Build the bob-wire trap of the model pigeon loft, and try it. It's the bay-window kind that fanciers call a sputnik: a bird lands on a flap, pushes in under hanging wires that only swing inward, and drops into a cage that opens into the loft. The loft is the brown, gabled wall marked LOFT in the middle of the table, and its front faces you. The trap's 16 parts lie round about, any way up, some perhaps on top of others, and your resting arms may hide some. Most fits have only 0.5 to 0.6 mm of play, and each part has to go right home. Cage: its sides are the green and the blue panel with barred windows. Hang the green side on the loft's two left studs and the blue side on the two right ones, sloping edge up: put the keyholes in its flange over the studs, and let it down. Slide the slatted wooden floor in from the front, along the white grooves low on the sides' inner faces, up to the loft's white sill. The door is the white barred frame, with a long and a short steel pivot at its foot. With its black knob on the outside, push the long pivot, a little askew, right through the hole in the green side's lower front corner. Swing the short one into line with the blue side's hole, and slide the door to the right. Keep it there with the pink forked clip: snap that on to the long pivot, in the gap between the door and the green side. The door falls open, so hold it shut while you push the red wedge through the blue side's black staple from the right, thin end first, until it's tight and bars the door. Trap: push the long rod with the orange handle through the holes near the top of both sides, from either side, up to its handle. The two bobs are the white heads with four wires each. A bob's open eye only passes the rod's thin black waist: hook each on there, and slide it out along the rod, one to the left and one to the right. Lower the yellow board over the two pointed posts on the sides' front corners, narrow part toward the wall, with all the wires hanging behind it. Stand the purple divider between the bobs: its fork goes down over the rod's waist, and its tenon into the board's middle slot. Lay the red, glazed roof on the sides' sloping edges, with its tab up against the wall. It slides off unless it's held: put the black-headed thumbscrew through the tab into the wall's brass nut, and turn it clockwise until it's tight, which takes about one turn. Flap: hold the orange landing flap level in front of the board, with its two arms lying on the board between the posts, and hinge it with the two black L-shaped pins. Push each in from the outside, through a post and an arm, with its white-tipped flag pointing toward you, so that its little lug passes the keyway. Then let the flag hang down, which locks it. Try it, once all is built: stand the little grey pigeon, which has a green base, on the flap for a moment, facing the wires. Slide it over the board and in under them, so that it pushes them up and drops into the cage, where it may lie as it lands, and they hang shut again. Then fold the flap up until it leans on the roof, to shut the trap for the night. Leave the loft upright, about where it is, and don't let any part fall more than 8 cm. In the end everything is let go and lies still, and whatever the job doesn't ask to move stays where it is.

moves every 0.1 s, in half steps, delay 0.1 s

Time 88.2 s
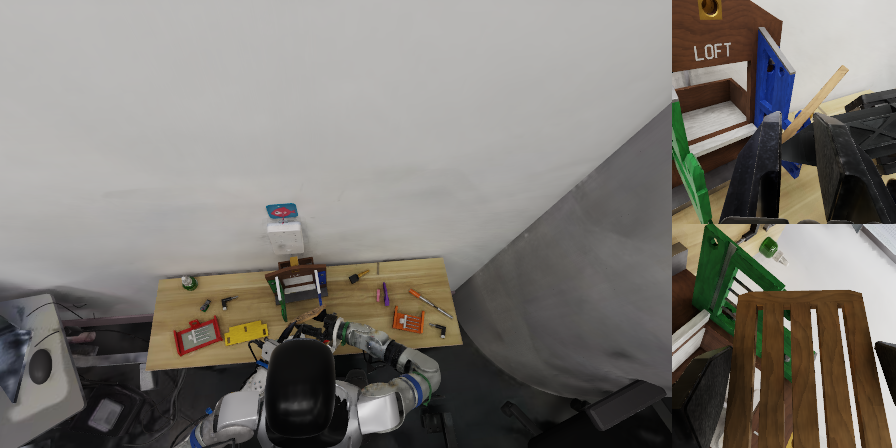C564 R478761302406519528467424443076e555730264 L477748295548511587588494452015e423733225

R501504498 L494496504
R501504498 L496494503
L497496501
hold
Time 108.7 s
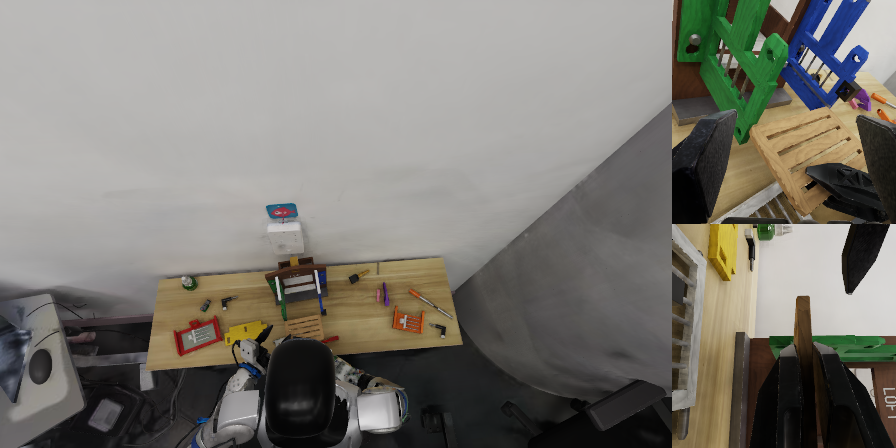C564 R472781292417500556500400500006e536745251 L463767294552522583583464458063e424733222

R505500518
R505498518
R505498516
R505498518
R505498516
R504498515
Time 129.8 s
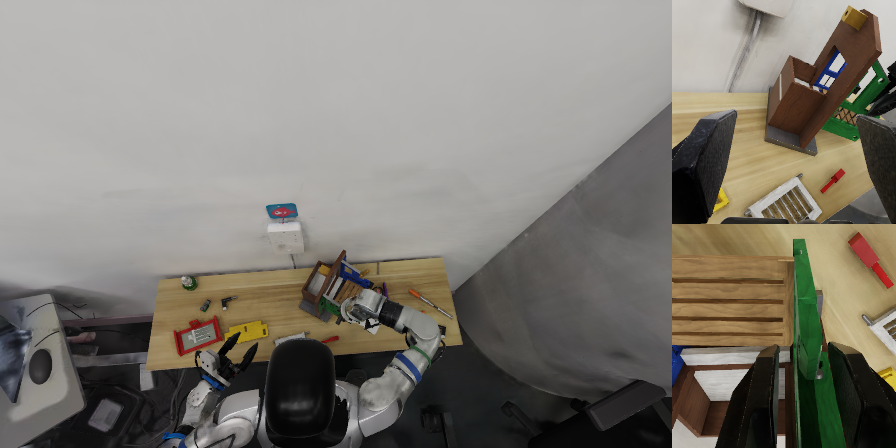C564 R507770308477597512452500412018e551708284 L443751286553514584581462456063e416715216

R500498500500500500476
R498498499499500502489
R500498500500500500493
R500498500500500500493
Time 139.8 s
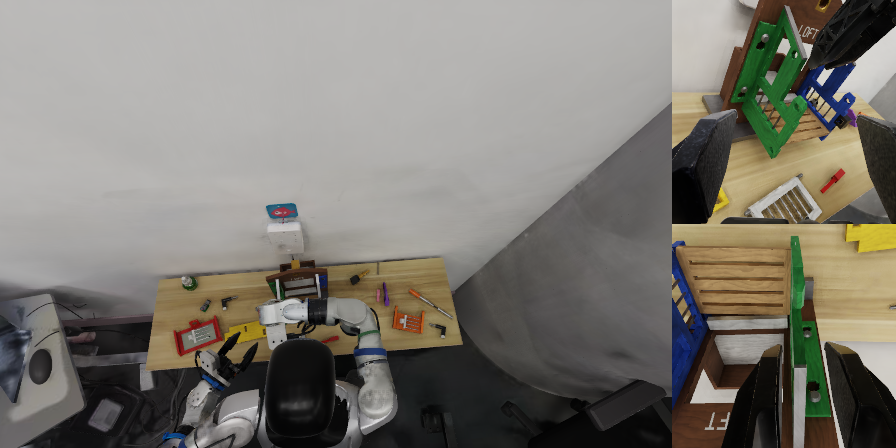C564 R463752306496597526401500483005e514706293 L443751286553514584581462456063e416715216

R523524467524458501491
R537538453534444504500e550500507
R555562447538458512500e569524501
R566580448538478523500
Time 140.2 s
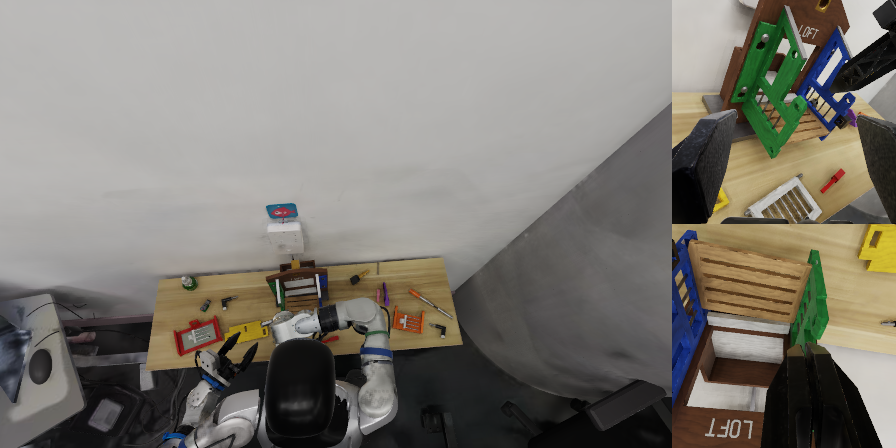C564 R472761299486590540408503461000e522711292 L443751286553514584581462456063e416715216

R561586463532500525500
R550576489531512522500
R533556505527512513500
R527544513523508507500
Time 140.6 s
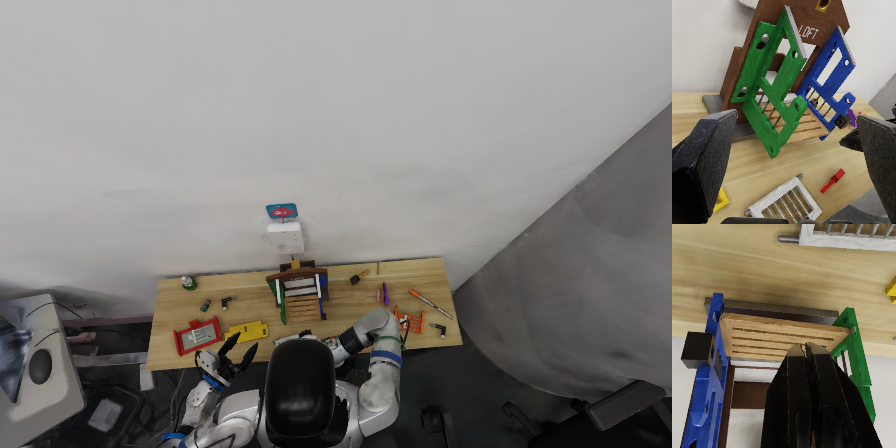C564 R482774296481582555405500468000e530720288 L443751286553514584581462456063e416715216

R513522511516502504500
R505510503507500504500
R499502497
R499502493
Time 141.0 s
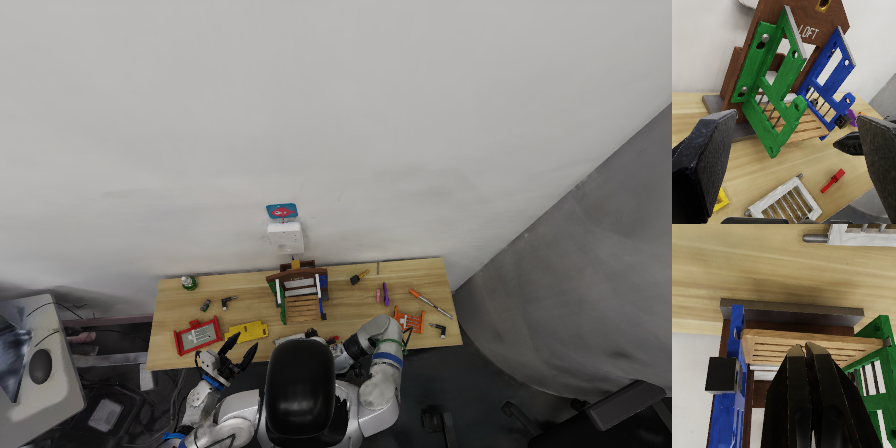C564 R483775298482578559405501470000e531723287 L443751286553514584581462456063e416715216

R497504492
R497504492e495498502
R496502494e494498504
R498500495
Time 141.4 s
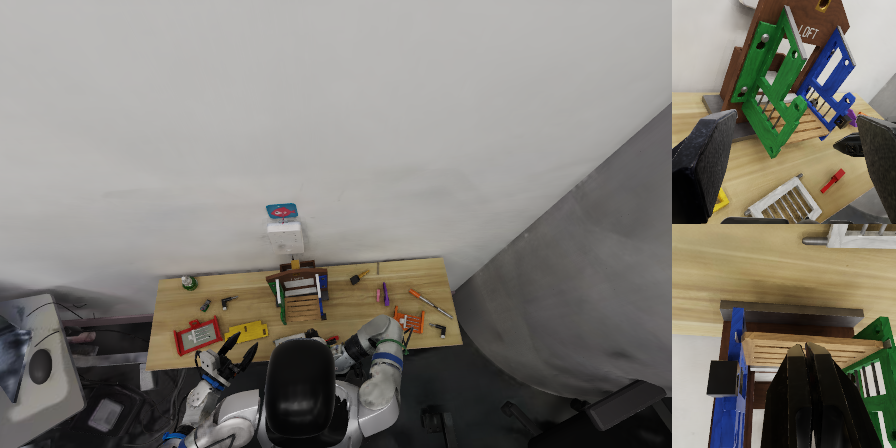C564 R483776297481578559405500469000e531723287 L443751286553514584581462456063e416715216

R497500496
hold
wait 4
R498510513
R494520521
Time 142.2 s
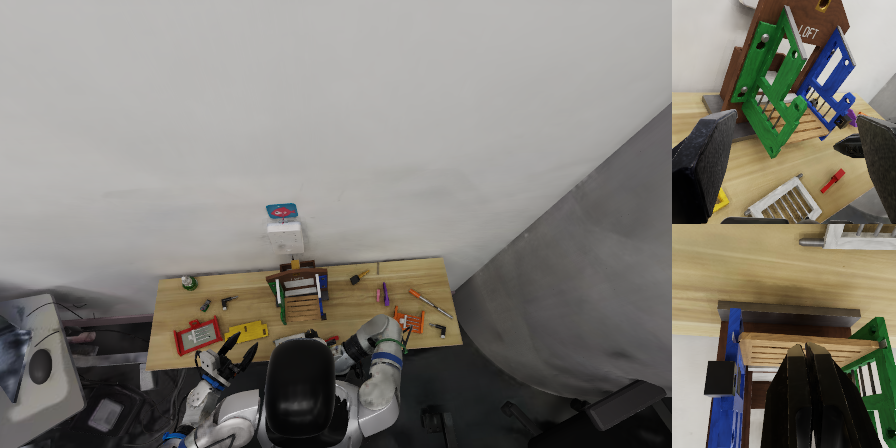C564 R483776297480578559405499469000e531723287 L443751286553514584581462456063e416715216

R493526528
R493526528
R494520521
R496514521
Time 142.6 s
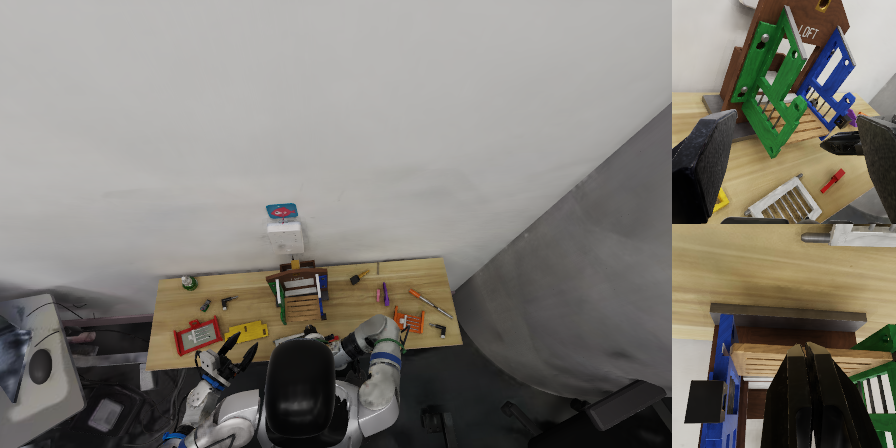C564 R481781302480578559405500468000e529724287 L443751286553514584581462456063e416715216

R496508518
R497506514
R498502513
R496498513
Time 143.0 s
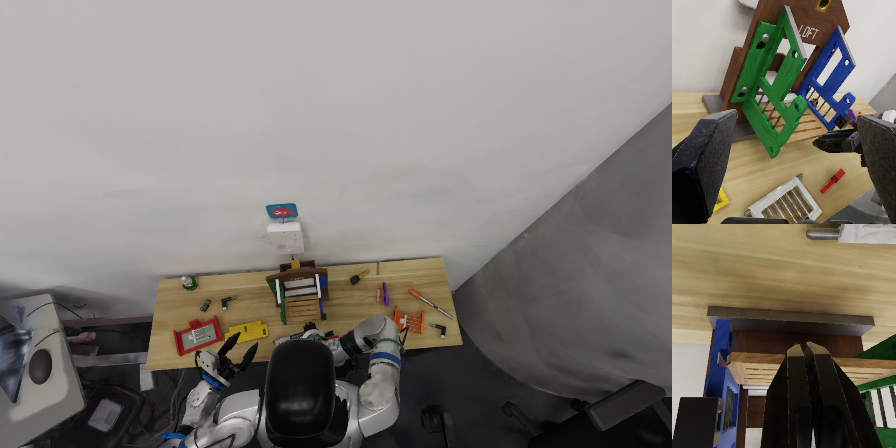C564 R481782304480579559405500468000e529724287 L443751286553514584581462456063e416715216

R496496513
R496496516
R496498516
R496498516
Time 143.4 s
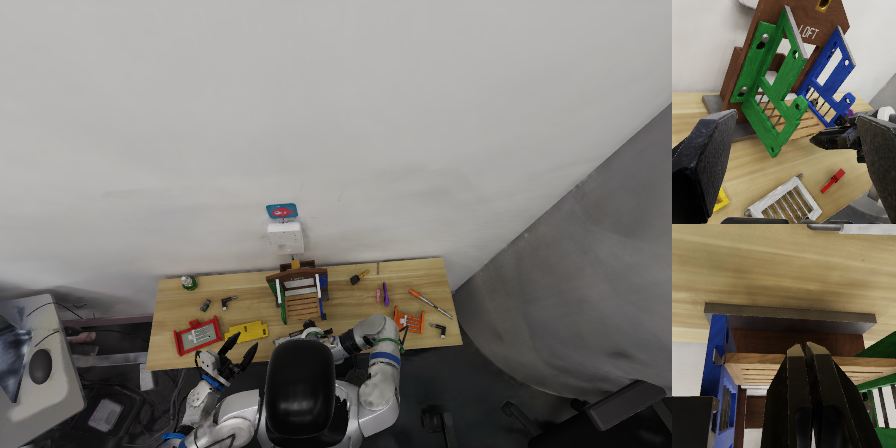C564 R481782305480579558405500468000e529723287 L443751286553514584581462456063e416715216

R496498512
R497496510
R498494508
R498494508
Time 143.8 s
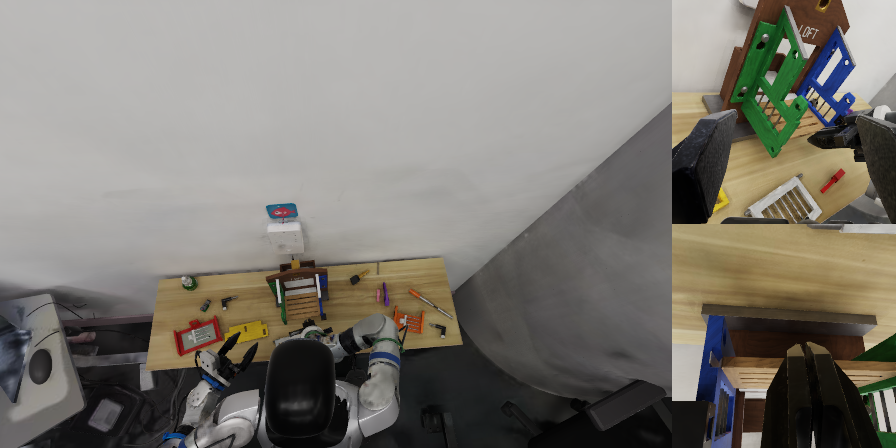C564 R480782305480579558405500468000e529723287 L443751286553514584581462456063e416715216

R498494508
R498496508
R499496506
R499496506
R499496506
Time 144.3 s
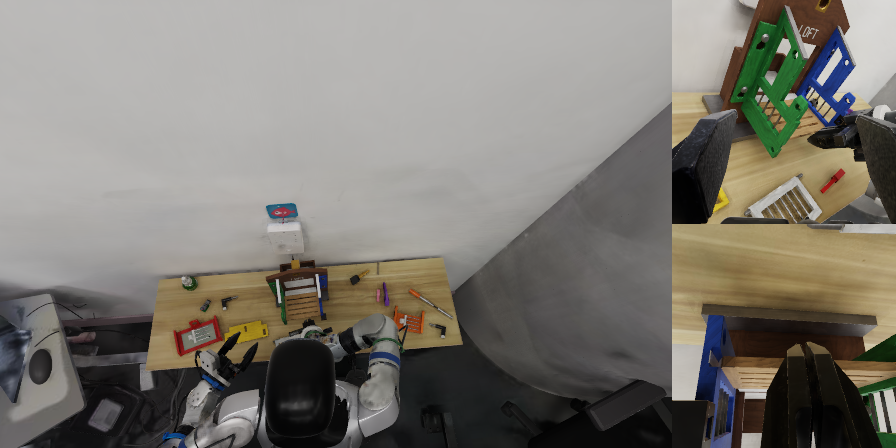C564 R480782306480579558405500468000e529723287 L443751286553514584581462456063e416715216

R499496506
R499496506
R500496504
R500496504
R498496504
R500496504
R500496504
R500496504
R500498504
R502492492
R506486479
R506472465
R512468454
R511474447496494496500
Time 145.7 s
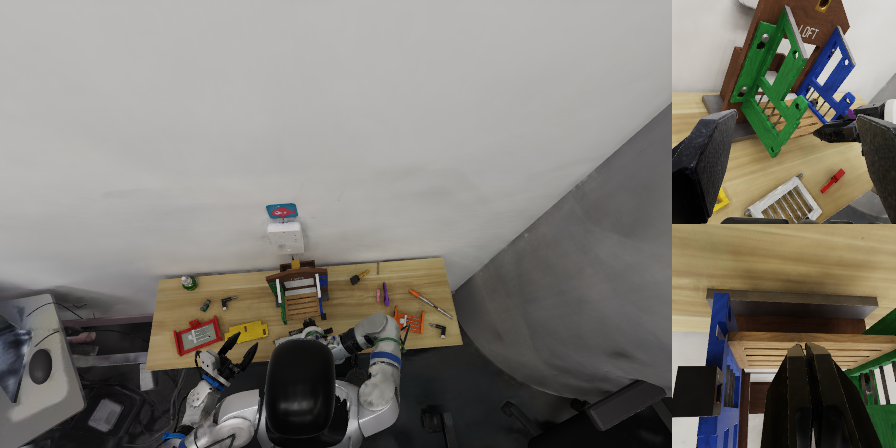C564 R481775303480577561405499470000e530722288 L443751286553514584581462456063e416715216

R512480450494494495500
R525502454485506499526
R541522458475520501526
R571540460462544504518
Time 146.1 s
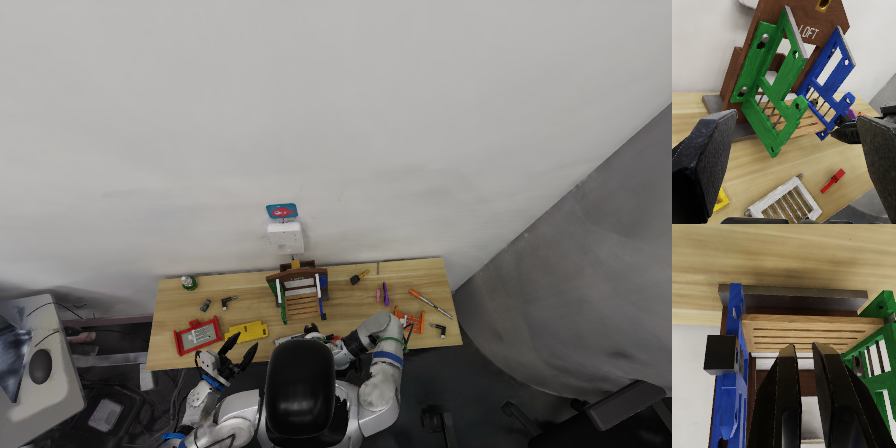C564 R486774300484580558402496479024e535721286 L443751286553514584581462456063e416715216

R587546456452560507500
R605544468453576510500
R606538475456582512500
R607530491467586513500
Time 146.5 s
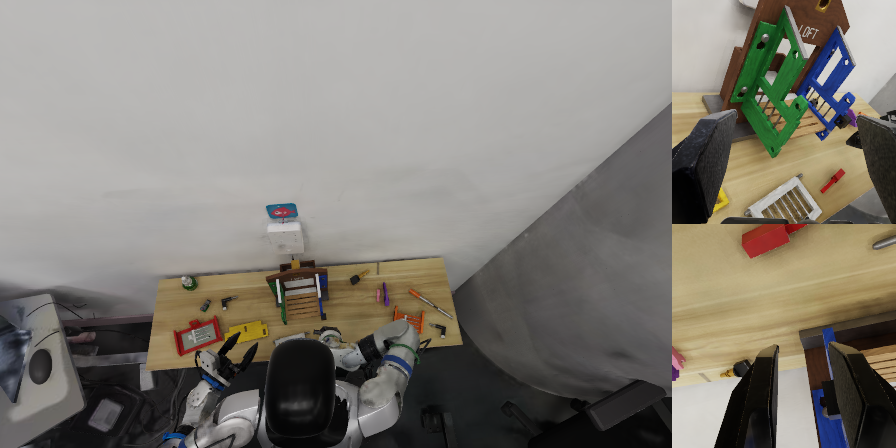C564 R503779299501590544403491522025e544722282 L443751286553514584581462456063e416715216

R612526504474590512500
R613520520484590514500
R618516532490590515500
R624512544500590518500
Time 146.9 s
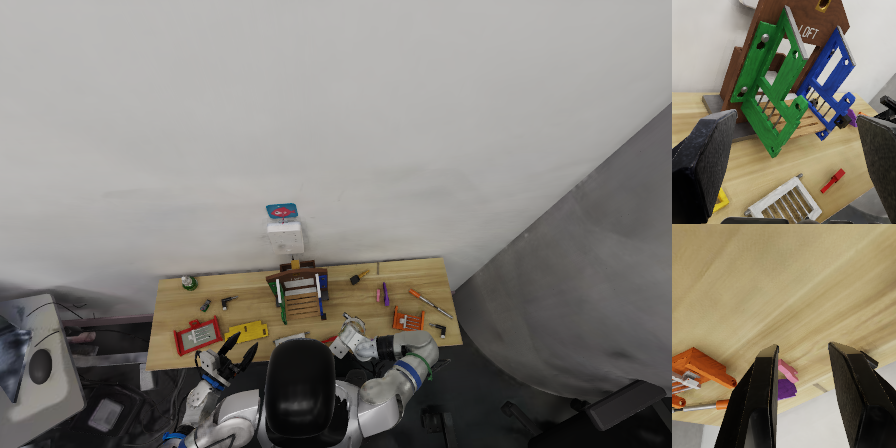C564 R525781306516593533431487571025e554720275 L443751286553514584581462456063e416715216

R623510545507590521500
R624508546513588527500
R625506549522588529500
R622510538526584533500
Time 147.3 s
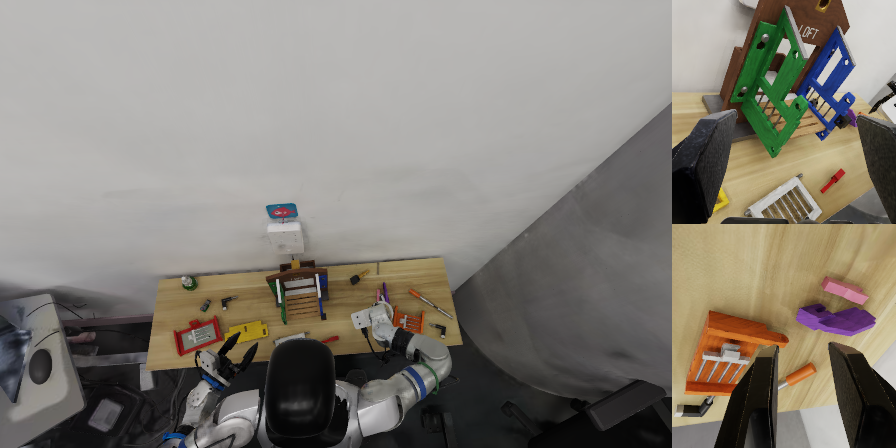C564 R548781316522592533480471594025e559719269 L443751286553514584581462456063e416715216

R623514530530584533500
R617520516532578529500
R605526505531570527500
R575528493525552521500
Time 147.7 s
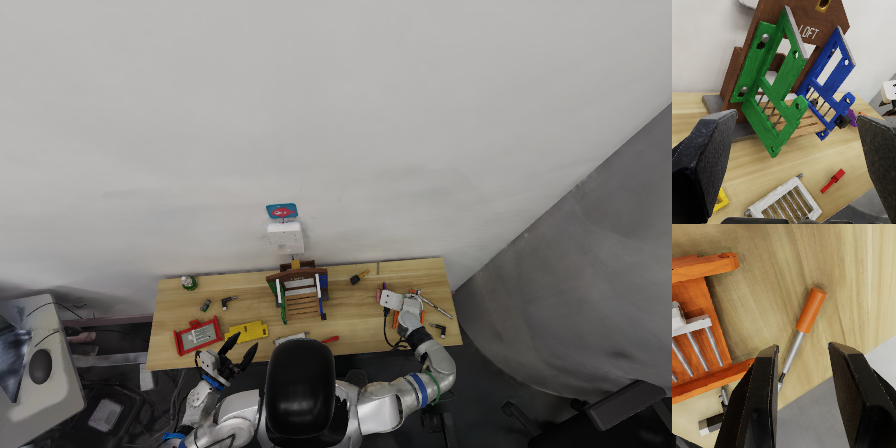C564 R569784320525588540530454583025e561721264 L443751286553514584581462456063e416715216

R556526486519540516500
R527518487508520511500
R507516486501508507500
R497512487
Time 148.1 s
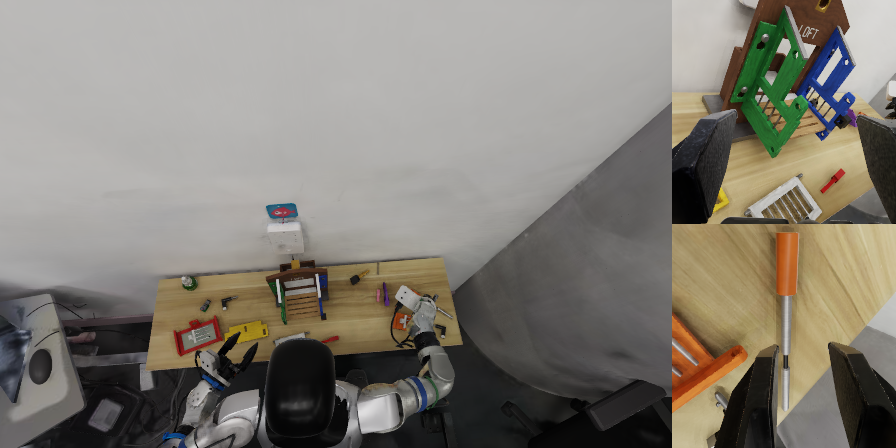C564 R577786320528586543547449572025e561724262 L443751286553514584581462456063e416715216

R495512487
R494514486
R494514486
R494510490
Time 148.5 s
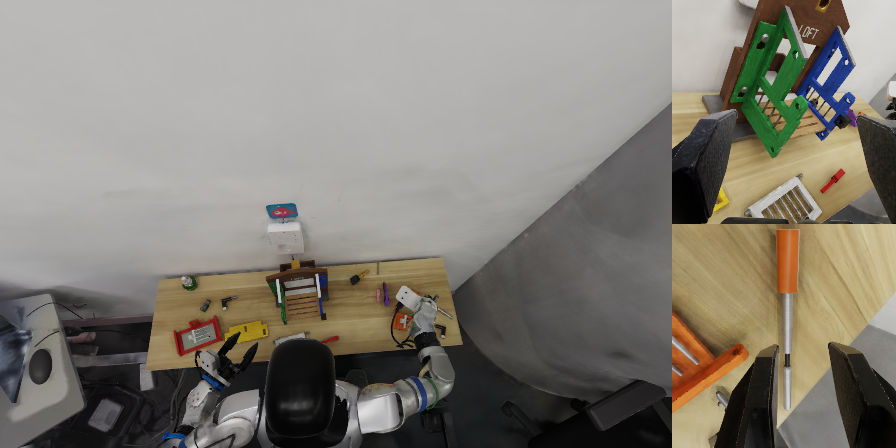C564 R577787319527586543548450572025e561724262 L443751286553514584581462456063e416715216

R495508493
R498506495
R500504496
hold
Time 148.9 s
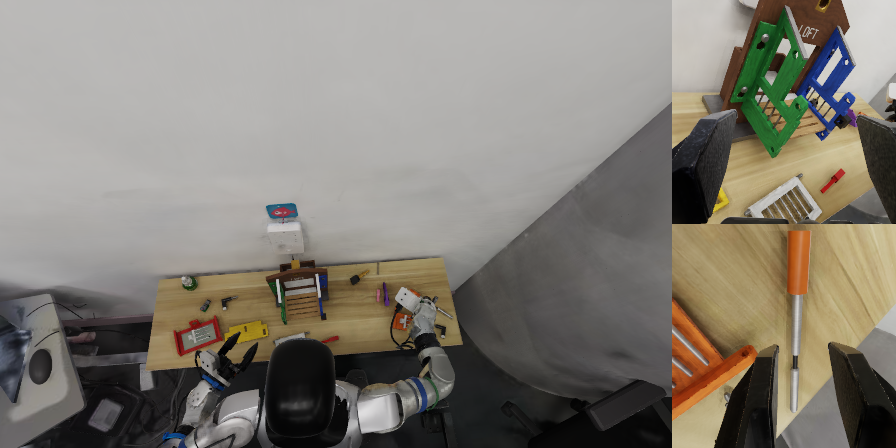C564 R576787319526587542548450573025e561724261 L443751286553514584581462456063e416715216

hold
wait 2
R506510505499502502492
R510518507499502502492
R513516506499502502495
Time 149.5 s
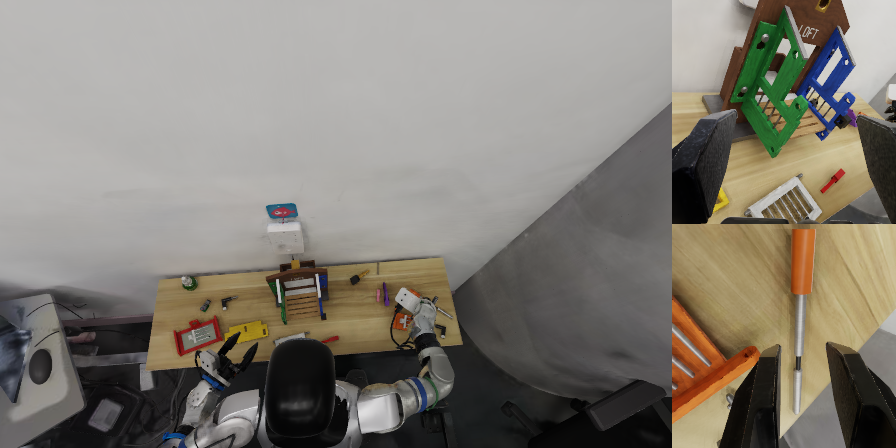C564 R577790319525587541549451572018e560725262 L443751286553514584581462456063e416715216

R507514508
R506514510499502502500
R504514509
R510508507
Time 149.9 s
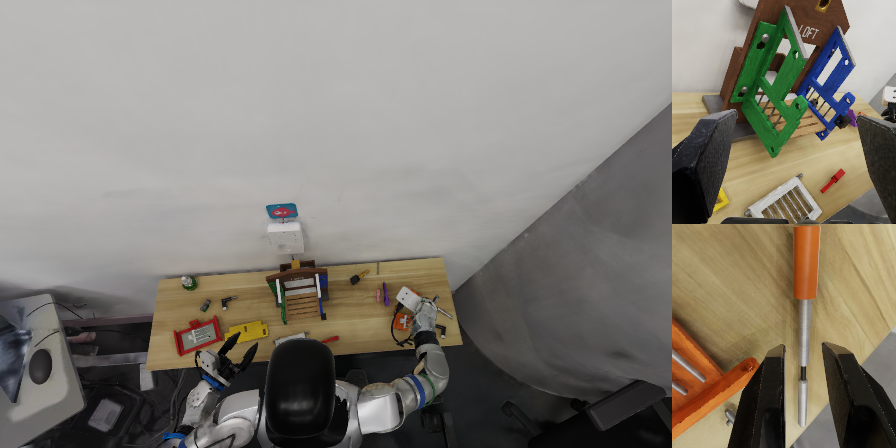C564 R578792320525588541551453572018e558726265 L443751286553514584581462456063e416715216

R505510507
R504512511
R504514509
R508506506
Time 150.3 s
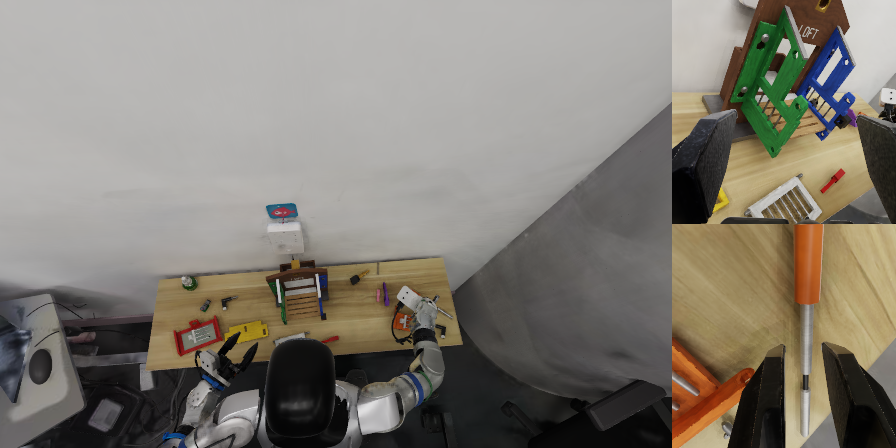C564 R579795321524588541552453572018e556727266 L443751286553514584581462456063e416715216

R503502504
R500498504
R499498506
R499498506
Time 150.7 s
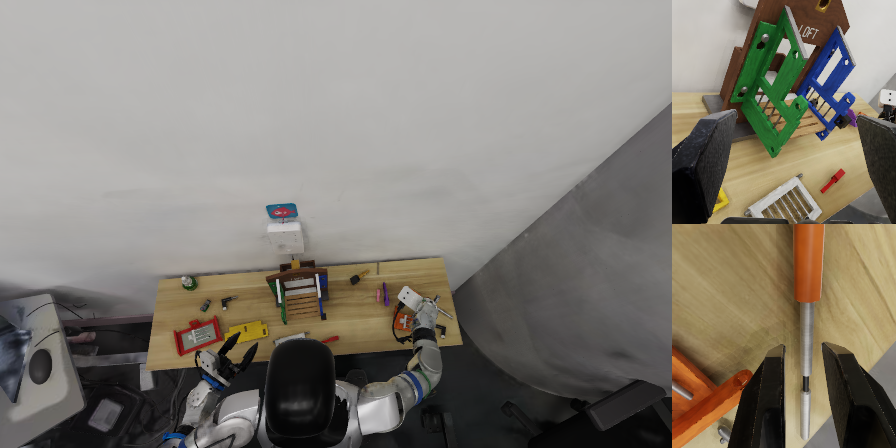C564 R579795321525588541551453572018e555727267 L443751286553514584581462456063e416715216

R497498505
R498498504
hold
hold
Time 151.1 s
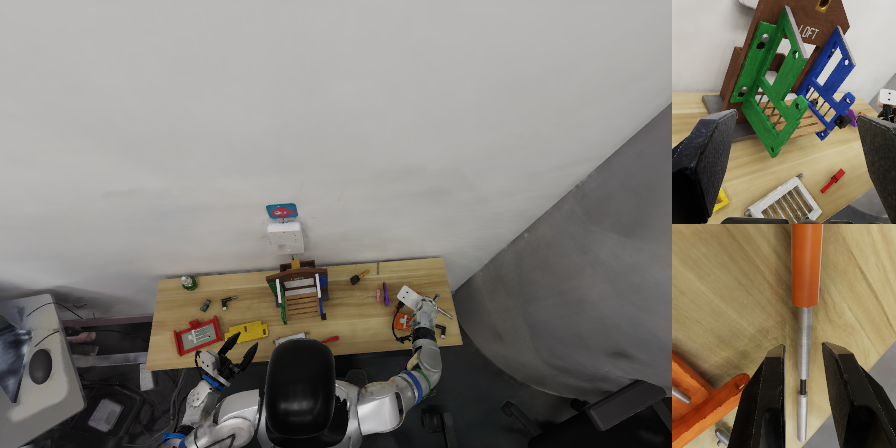C564 R579795321525588541550452572018e555727268 L443751286553514584581462456063e416715216

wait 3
R503502499
R504506502
R504510504
R504512504
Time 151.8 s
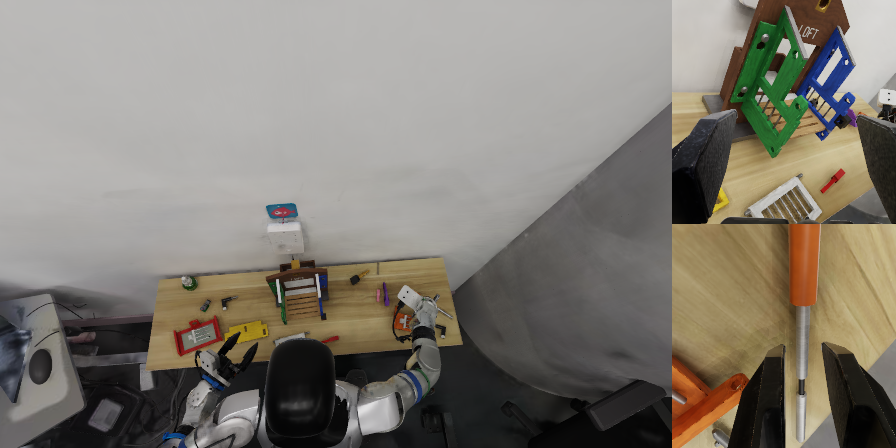C564 R579796322525588541551452572018e553728269 L443751286553514584581462456063e416715216

R505514503
R508512502
R504510500
R504506497
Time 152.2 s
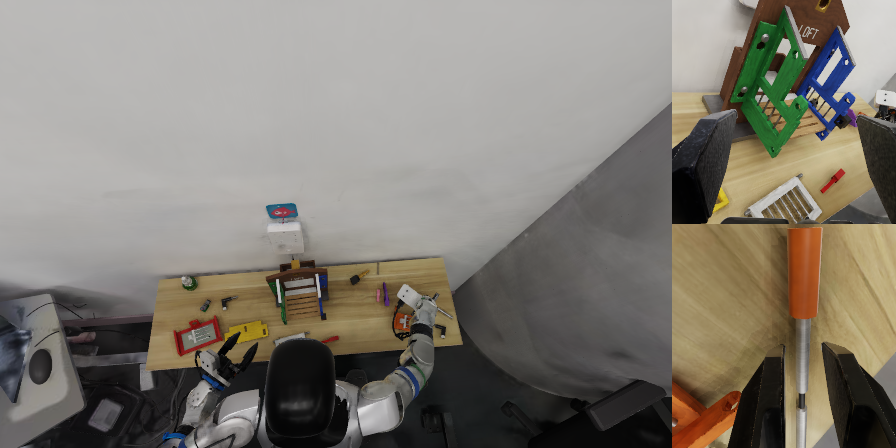C564 R580797323525588541551452572018e551728271 L443751286553514584581462456063e416715216

R504502497
hold
hold
R498500504500498500493
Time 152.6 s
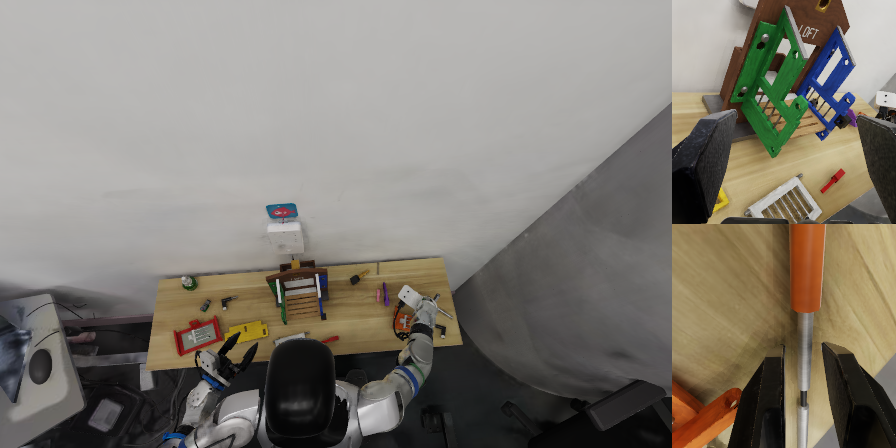C564 R580797322525588541550452572017e550728272 L443751286553514584581462456063e416715216

R499502502500500500493
R500502500500500500485
R501502498500500500488
R501502498497500501494
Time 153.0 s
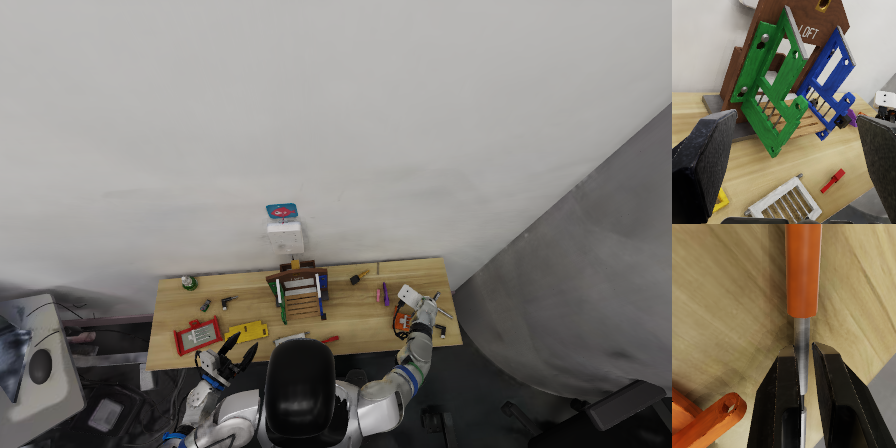C564 R580798323525588541550452572007e550728273 L443751286553514584581462456063e416715216

R501502498497500501494
R501500498500500500494
hold
hold
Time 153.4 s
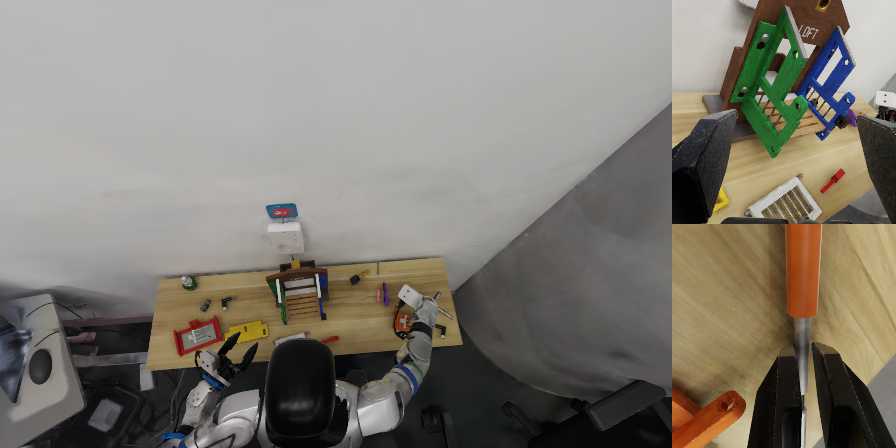C564 R580798323525588541550452572007e549728273 L443751286553514584581462456063e416715216

hold
hold
hold
R499490497
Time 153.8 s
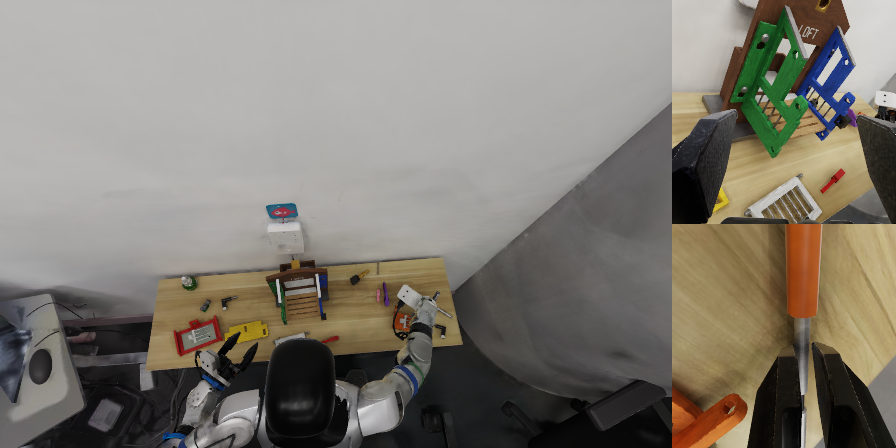C564 R580798323525588541550452572007e551728272 L443751286553514584581462456063e416715216

R496480494
R492466494
R485456499
R481452502
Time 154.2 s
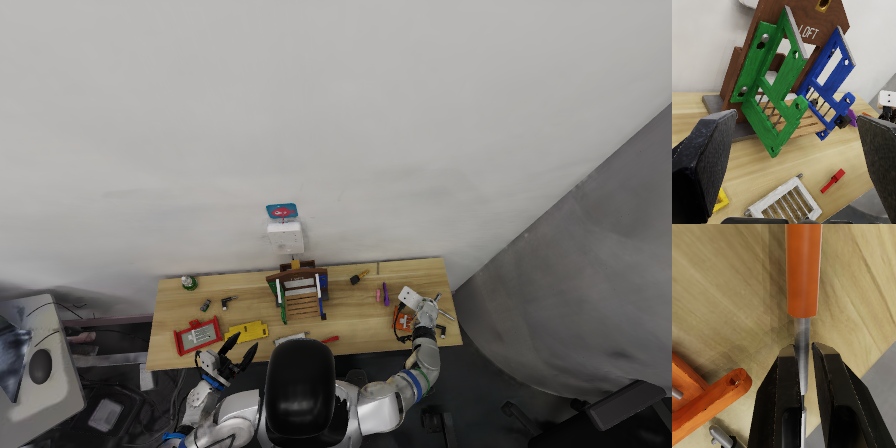C564 R580794320526588540549453573008e556727267 L443751286553514584581462456063e416715216

R487450498
R486468502
R494480504
R497492505
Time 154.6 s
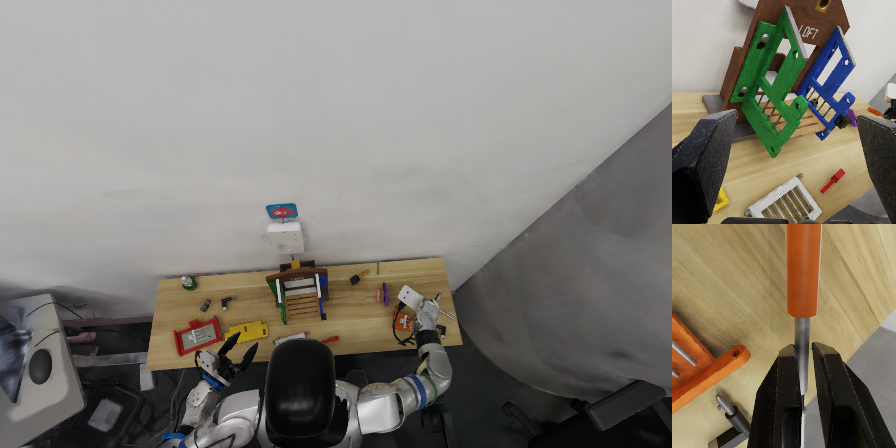C564 R578788320525588540549453573008e560724264 L443751286553514584581462456063e416715216

R503494504
R504492504
R504492504
R504494502
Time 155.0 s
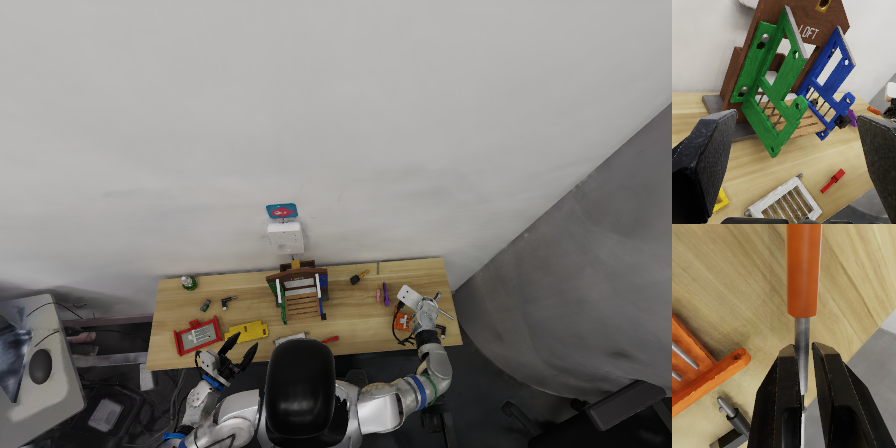C564 R578788320525588541550452573008e560724264 L443751286553514584581462456063e416715216

R502496501
hold
hold
hold
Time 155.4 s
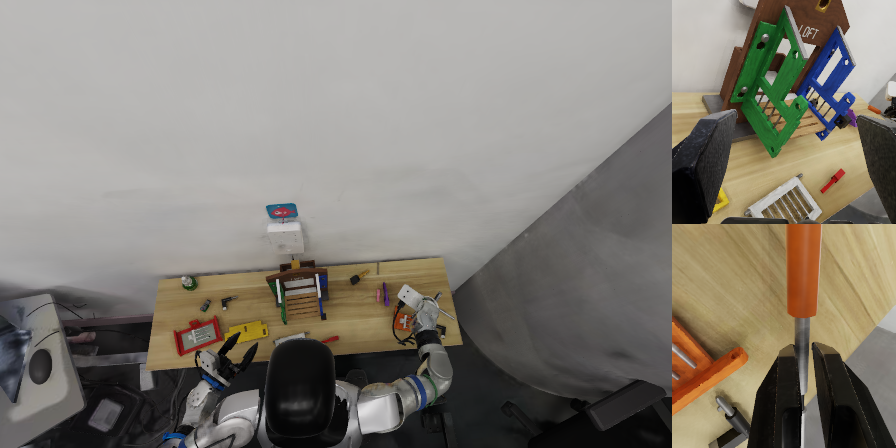C564 R578787320525588541550452572008e560724263 L443751286553514584581462456063e416716217

hold
R494498504507490495494 L517514497498508499481
R487496507514480489494 L535528497496516500481
R466490514528462480494 L569554496487526503488
R447478525540448473494 L593574493480532504500
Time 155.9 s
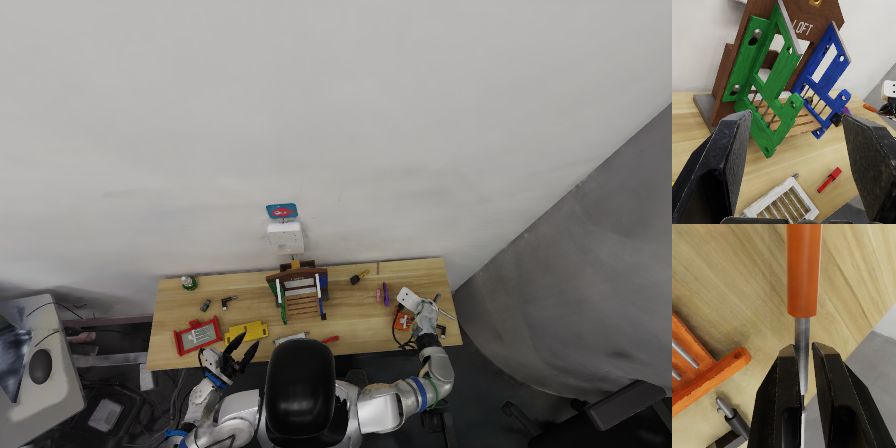C564 R577787320525583549541445572008e561724260 L448754287558515580578462450046e417720219

R420470527549436469494 L611588493477534506500
R398464525551430469494 L616596491475534510500
R374464511551428474494 L623596492475534514500
R362464499549426478494 L623592492477532515500
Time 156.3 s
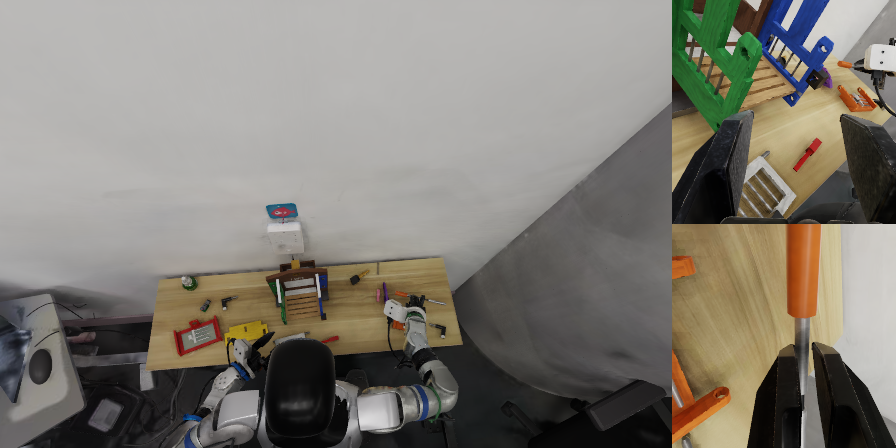C564 R560781323511558581499419558007e562725253 L470770289572527563568458440045e421732227

R351474482540426482494 L613582489479532516500
R343484466534428486494 L599574485479532516500
R341498448524430487494 L577560480479530514500
R346508437519432489494 L559546480483526512500
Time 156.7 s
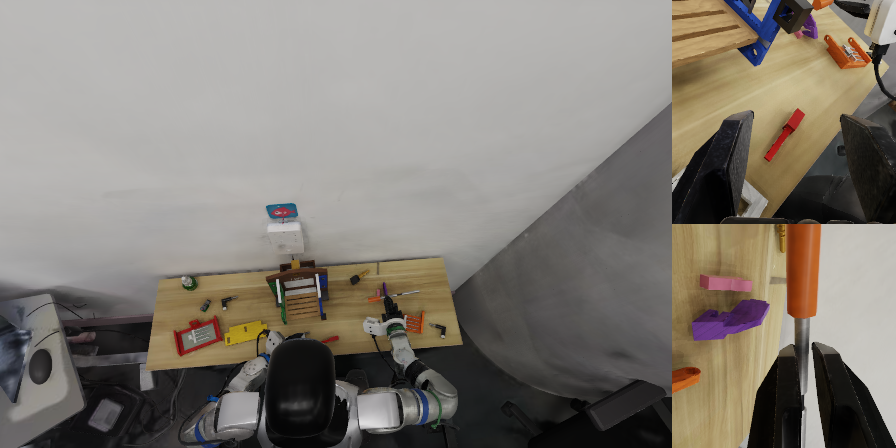C564 R535778318480541589473410535007e561728250 L485781289579539547561456434045e426739234

R355518428511436487494 L533526483490516506500
R358528418504436488494 L517512488496508503500
R375528420499442488494 L510502494
R390532421496448489494 L509498496
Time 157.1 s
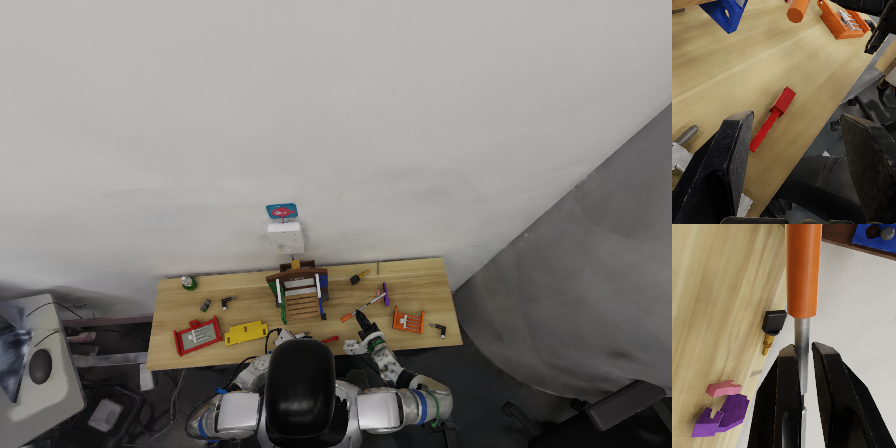C564 R515782307454541579456412520007e559730250 L488783287580543543559456433045e427741237

R416528431494460490494 L509498496
R431526441495468493494 L510498498
R459516462496480496494 L507496499
R472510475498488499494 L504496500
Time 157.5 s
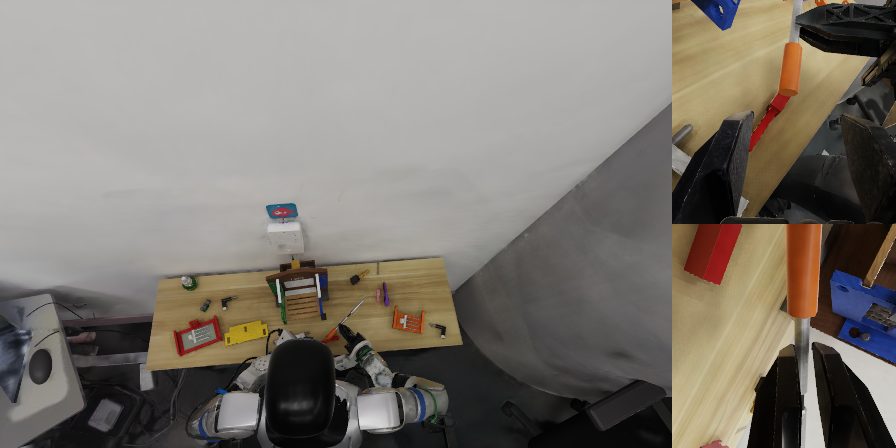C564 R506785301446544571450415514008e558732251 L488783287580542542559456432045e427741237

R482504482497494501494
R486504484
R485502486
R485502486496496503494
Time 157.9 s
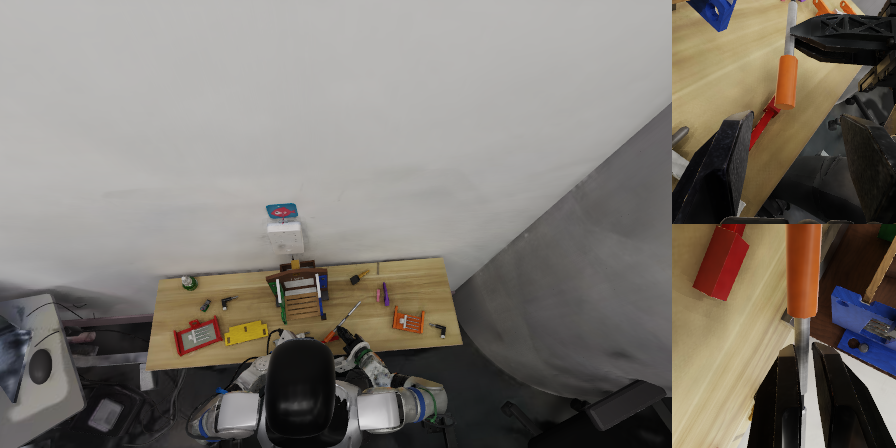C564 R506785300445544570449415514008e557732251 L489783287581542542558456432045e427741237

R488502488
R491502491
R496502496
R497502496
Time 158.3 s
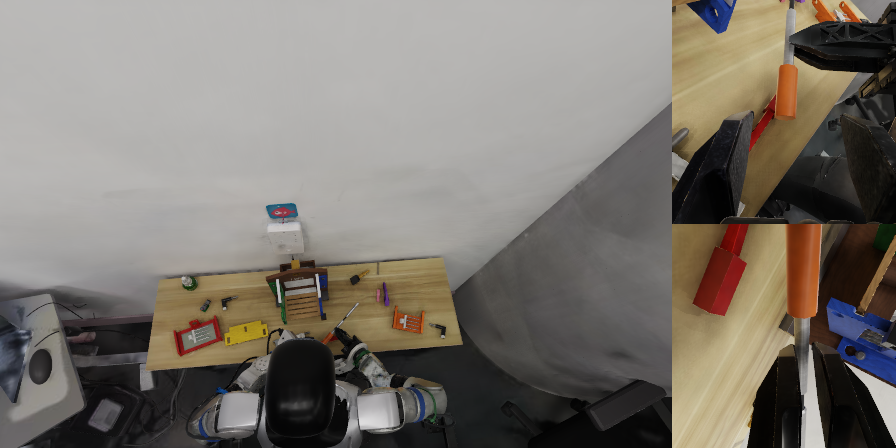C564 R504785299444545570450415514008e557732251 L489783287581542542558456432045e427741237

hold
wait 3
L512508508499500502481
L522514518499502502481
L528524521498502504488
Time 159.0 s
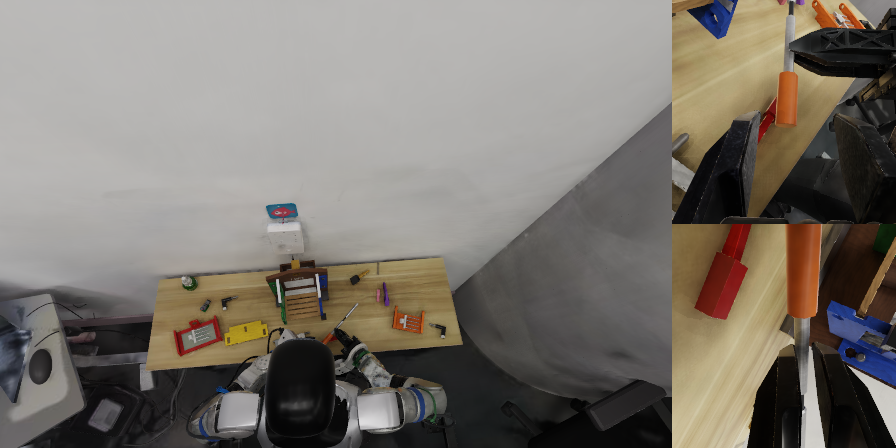C564 R504786299444545569450415514008e557733251 L491783290581541542558457431028e429742239

L525526512
L515522505
L515516505
L515514505
